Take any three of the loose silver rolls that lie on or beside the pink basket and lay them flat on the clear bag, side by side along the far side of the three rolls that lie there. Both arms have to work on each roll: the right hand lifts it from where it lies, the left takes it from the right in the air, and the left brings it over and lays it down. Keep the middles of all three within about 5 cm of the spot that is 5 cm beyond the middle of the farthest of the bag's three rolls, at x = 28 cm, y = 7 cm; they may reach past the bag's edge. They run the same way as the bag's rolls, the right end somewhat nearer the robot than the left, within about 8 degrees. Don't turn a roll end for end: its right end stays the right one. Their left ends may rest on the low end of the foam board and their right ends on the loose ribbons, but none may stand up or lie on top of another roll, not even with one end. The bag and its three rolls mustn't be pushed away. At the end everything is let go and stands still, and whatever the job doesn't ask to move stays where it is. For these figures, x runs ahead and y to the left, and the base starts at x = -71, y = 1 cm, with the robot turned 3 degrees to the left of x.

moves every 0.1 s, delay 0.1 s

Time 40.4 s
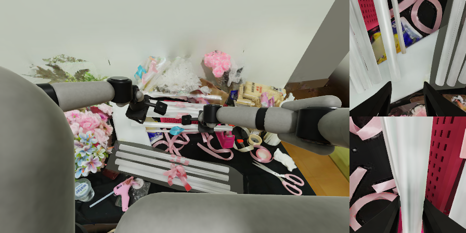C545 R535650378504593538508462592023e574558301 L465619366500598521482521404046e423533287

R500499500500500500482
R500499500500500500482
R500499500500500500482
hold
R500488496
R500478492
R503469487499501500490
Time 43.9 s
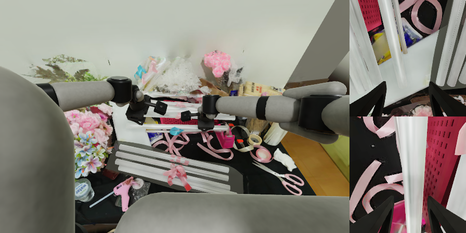C545 R534646375505597524508476597041e572552303 L465619366500598521482520404054e423533287

R488505501499497501500
R487504501
R486505501
R487505501
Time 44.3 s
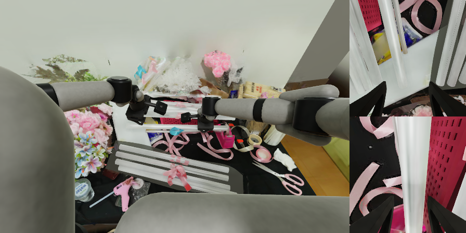C545 R534649376505597523507477597041e570553304 L465619366500598521482520404054e423533287

R487505501
R487502500
R487499500
R487497500
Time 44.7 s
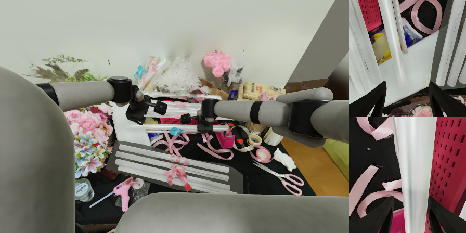C545 R534651376505597523507477597041e569555304 L465619366500598521482520404054e423533287

R487497500
R488497500
R488497500
R490498500
R495499500
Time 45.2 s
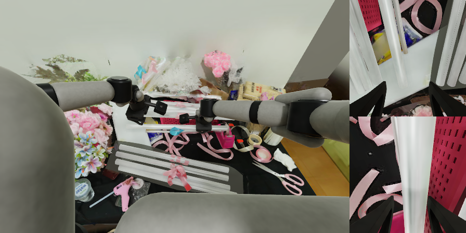C545 R532651376504597523506477597041e568555304 L465619366500598521482520404054e423533287

hold
hold
hold
hold
R500499500500500500460
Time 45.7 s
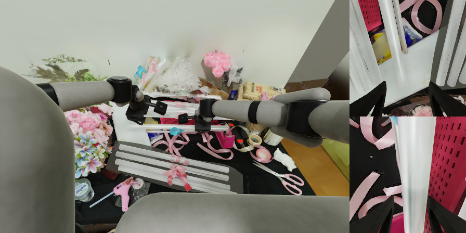C545 R531651376503597523505477597041e568555304 L465619366500598521482520404054e423533287

R500499500500500500460
R500499500500500500474
R500499500500500500481
R499499500500500500481
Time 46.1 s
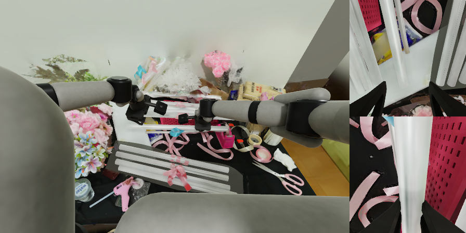C545 R531651376503597523505477597020e568555304 L465619366500598521482520404054e423533287

R499499500500500500481
R499488498
R500478495
R501467490501502501490
R512467485501505499490
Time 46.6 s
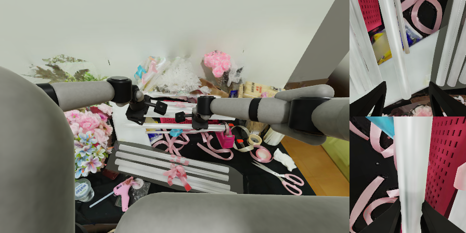C545 R526645375500597523504477597020e570553304 L465619366500598521482520404054e423533287

R515481490501504498490
R511486485501505500490
R508487475502507501490
R506487474501506501490
